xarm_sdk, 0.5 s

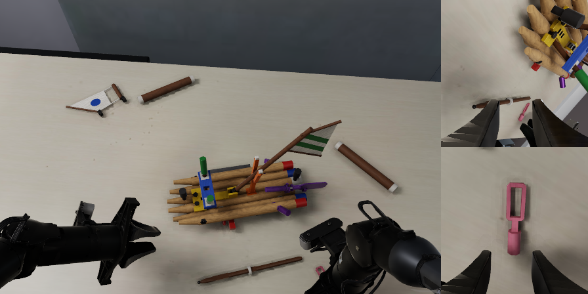R 149 -238 41, -9 -4 -100, 48 -88 -1, 33. L 188 124 102, 34 -69 -64, 68 -29 67, 26. Camera -8 -31 734, 55 6 -83, 10 -99 0
right.set_servo_cartesian([148.7, -238.1, 41.2, -179.6, 5.6, 28.7])
right.set_gripper_position(288)
left.set_servo_cartesian([188.5, 123.7, 101.9, 133.8, 21.8, 45.6])
left.set_gripper_position(230)

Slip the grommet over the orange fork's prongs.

right.set_servo_cartesian([147.2, -237.7, 15.7, -179.2, 4.4, 28.7])
right.set_gripper_position(294)
left.set_servo_cartesian([188.3, 123.7, 102.0, 133.8, 21.8, 45.6])
left.set_gripper_position(239)
